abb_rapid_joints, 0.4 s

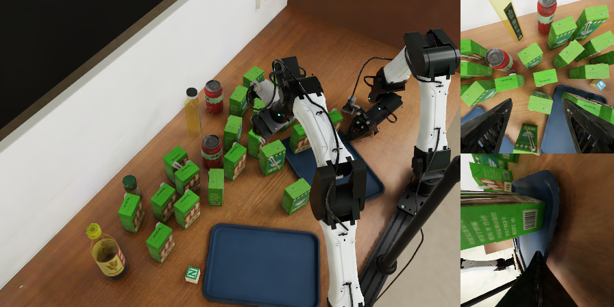R joints -45 125 57 -58 -56 -43, 251 -304 20, 34 81 -48, -17 -44 -88, 0. L joints -43 132 133 -66 -13 -26, 427 -84 190, 44 -10 -89, -23 -97 -1, 81. Camera 78 580 1101, 33 -47 -82, -82 -58 0
T_ROB_R: MoveAbsJ [-45.4,125.2,56.6,-57.6,-55.8,-43.1], vmax, fine, tool0;
T_ROB_R: g_MoveTo 0.0;
T_ROB_L: MoveAbsJ [-42.7,132.4,132.6,-66.4,-13.2,-25.6], vmax, fine, tool0;
T_ROB_L: g_MoveTo 80.7;

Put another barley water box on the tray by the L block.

T_ROB_R: MoveAbsJ [-45.7,124.7,55.9,-56.5,-51.6,-42.6], vmax, fine, tool0;
T_ROB_L: MoveAbsJ [-33.0,134.0,128.8,-63.0,-13.2,-27.4], vmax, fine, tool0;
T_ROB_L: g_MoveTo 81.6;
